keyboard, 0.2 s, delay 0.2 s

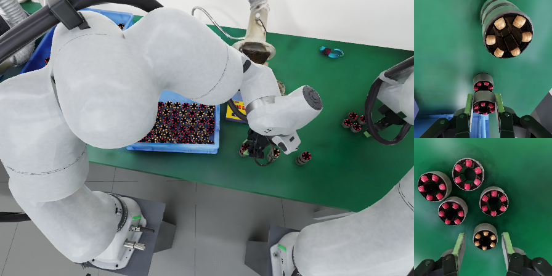R 657 806 387, -1 100 0, 87 1 50, 55. L 146 775 302, -31 95 0, -3 -1 -100, 34. Camera 831, 0 91 40, 100 0 0

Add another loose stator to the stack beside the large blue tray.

R> a1 s1 L> a2 s1 x34
